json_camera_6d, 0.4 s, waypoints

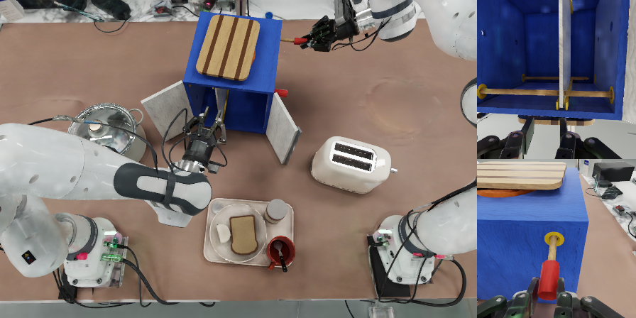R 228 -403 977, -80 13 59, 10 -94 33, 22. L -79 -142 864, 28 -90 33, -96 -26 10, 30. Camera 1036, 0 -35 -94
{"right": {"position": [0.228, -0.403, 0.977], "rotation": [-0.595, -0.321, -0.737, 0.096, -0.939, 0.331], "gripper": 0.022}, "left": {"position": [-0.079, -0.142, 0.864], "rotation": [0.003, 0.345, 0.939, -0.960, -0.263, 0.100], "gripper": 0.030}}

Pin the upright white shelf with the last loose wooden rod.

{"right": {"position": [0.219, -0.403, 0.982], "rotation": [-0.598, -0.335, -0.728, 0.098, -0.932, 0.348], "gripper": 0.000}, "left": {"position": [-0.080, -0.142, 0.864], "rotation": [0.007, 0.351, 0.936, -0.960, -0.259, 0.105], "gripper": 0.030}}
